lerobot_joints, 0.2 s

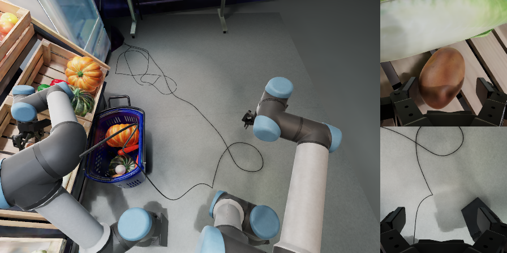R joints -204 -117 115 -90 -90 18, 333 -249 630, 3 -2 -100, -66 -75 -1, 85. L joints -145 -62 79 -87 -60 135, 338 806 515, -52 25 -81, -80 18 57, 70. Camera -96 24 1362, 54 1 -84, -1 -100 -2
{"right_j1.pos": -204.0, "right_j2.pos": -117.3, "right_j3.pos": 115.3, "right_j4.pos": -90.2, "right_j5.pos": -90.0, "right_j6.pos": 17.6, "right_grip.pos": 100, "left_j1.pos": -144.6, "left_j2.pos": -62.4, "left_j3.pos": 78.5, "left_j4.pos": -87.1, "left_j5.pos": -59.7, "left_j6.pos": 135.1, "left_grip.pos": 82}

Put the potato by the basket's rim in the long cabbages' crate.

{"right_j1.pos": -204.0, "right_j2.pos": -117.3, "right_j3.pos": 115.3, "right_j4.pos": -90.2, "right_j5.pos": -90.0, "right_j6.pos": 17.6, "right_grip.pos": 100, "left_j1.pos": -144.6, "left_j2.pos": -62.2, "left_j3.pos": 78.3, "left_j4.pos": -86.5, "left_j5.pos": -59.8, "left_j6.pos": 135.1, "left_grip.pos": 82}
